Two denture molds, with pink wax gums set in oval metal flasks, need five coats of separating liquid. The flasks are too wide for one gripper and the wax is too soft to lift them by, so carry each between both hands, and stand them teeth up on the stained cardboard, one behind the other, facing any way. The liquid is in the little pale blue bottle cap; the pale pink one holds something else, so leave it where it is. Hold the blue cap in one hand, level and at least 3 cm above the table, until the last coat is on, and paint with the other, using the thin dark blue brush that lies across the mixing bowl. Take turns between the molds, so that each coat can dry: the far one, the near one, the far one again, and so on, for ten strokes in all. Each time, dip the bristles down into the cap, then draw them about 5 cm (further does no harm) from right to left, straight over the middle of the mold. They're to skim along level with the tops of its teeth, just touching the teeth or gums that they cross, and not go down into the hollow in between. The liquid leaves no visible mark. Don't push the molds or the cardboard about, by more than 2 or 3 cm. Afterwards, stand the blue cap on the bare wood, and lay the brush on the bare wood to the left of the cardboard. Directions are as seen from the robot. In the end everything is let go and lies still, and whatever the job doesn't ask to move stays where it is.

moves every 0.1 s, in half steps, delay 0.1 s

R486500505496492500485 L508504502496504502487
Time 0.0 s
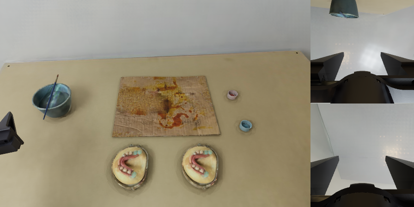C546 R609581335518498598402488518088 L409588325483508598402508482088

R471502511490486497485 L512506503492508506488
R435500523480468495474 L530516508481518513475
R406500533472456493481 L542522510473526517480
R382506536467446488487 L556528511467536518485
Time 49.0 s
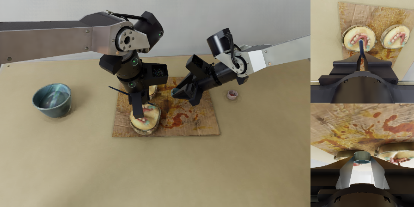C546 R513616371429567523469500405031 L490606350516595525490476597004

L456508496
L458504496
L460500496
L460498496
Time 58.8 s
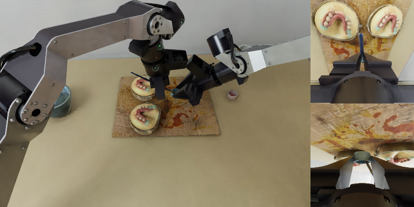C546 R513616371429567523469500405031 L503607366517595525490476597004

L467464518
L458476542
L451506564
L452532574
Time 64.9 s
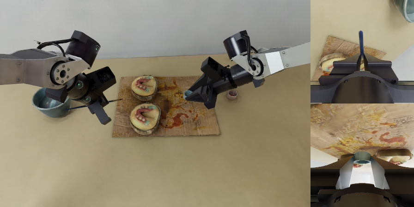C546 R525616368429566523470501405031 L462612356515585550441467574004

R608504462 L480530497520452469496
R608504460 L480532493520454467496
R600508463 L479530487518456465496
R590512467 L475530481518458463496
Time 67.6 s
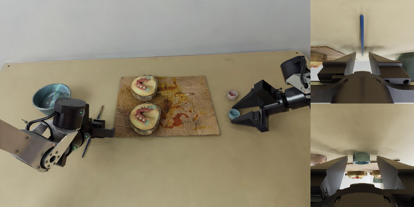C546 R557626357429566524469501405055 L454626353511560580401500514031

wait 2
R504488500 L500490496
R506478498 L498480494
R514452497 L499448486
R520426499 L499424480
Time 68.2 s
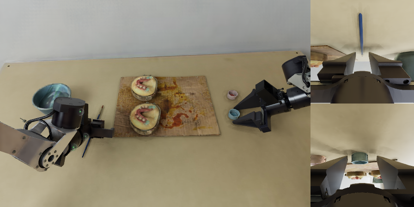C546 R558625356429567522469499405055 L453625351510561578401499514031

R530402500 L499398476506500496500
R532392498 L499382474508500496500
R526410499 L501396480508500494500
R518432501 L503418488510500495500
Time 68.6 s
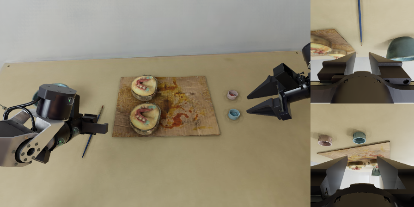C546 R564609354429567522469499405055 L452611345510563577401498514031

R508464500 L500456494506500496500
R502484502 L500480498
R500494502 L500492500
R500496500 L500494500
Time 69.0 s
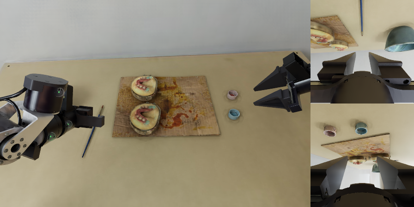C546 R565604354429567523469500405055 L452604344511560579401499514031

R498496500 L502496500
R498496500
R500496500
hold
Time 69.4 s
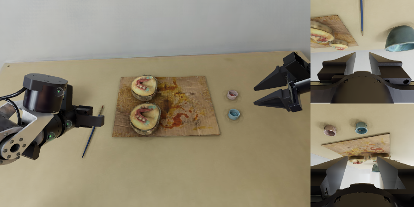C546 R565603354429566523469500405055 L452603344511560579401500514031

hold
hold
hold
hold
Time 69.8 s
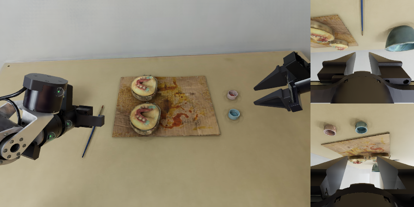C546 R565603354429566523469501405055 L452603344511560579401500514031

hold
hold
hold
hold
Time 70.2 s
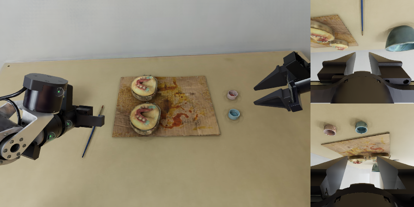C546 R565603354429566523469501405055 L452603344511560579401500514031

hold
hold
hold
hold
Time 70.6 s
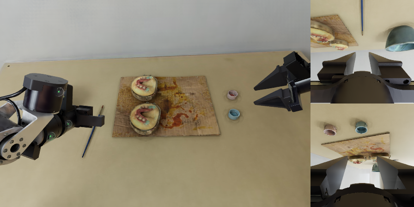C546 R565603354429566523469501405055 L452603344511560579401500514031

done
